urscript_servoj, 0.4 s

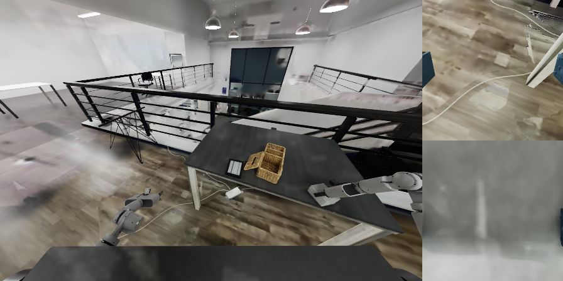R joints -96 37 126 -101 63 98 -20, 420 -625 38, 39 7 -92, 17 -99 0, 76. L joints -81 -91 105 -97 19 43 -22, 519 407 -115, 74 -1 -67, 0 -100 1, 94. Torso joints 142. Base. Camera 54 -1 670, 81 1 -58, 0 -100 -1
servoj([-1.6759, 0.6387, 2.2077, -1.7684, 1.1041, 1.7093, -0.3432]) # right
rq_move(48) # right
servoj([-1.4117, -1.5892, 1.8267, -1.7004, 0.3231, 0.7477, -0.3756]) # left
rq_move(0) # left
set_torso([0.142])
set_base([0.000, 0.000, 0.0000])

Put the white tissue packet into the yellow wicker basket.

servoj([-1.6390, 0.6122, 2.2053, -1.7808, 1.1304, 1.7616, -0.3276]) # right
rq_move(69) # right
set_base([0.000, 0.000, -0.0001])
